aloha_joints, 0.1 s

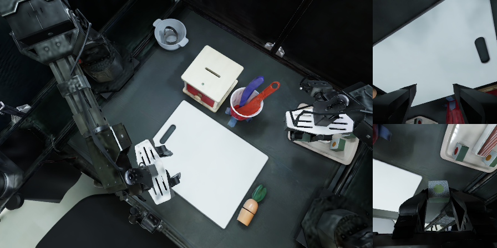R joints -31 -2 22 1 79 30, 138 -208 132, -10 -15 -98, 51 -86 8, 37. L joints -28 20 -1 23 72 83, -134 40 120, 34 -18 -92, 49 87 1, 51. Camera -126 -11 703, 18 15 -97, 59 -80 -2
[-0.497, 0.350, -0.022, 0.409, 1.265, 1.441, 0.78, -0.532, -0.032, 0.379, 0.020, 1.370, 0.532, 0.56]

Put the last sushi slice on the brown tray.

[-0.497, 0.350, -0.022, 0.409, 1.265, 1.441, 0.79, -0.656, 0.044, 0.316, -0.014, 1.421, 0.325, 0.00]
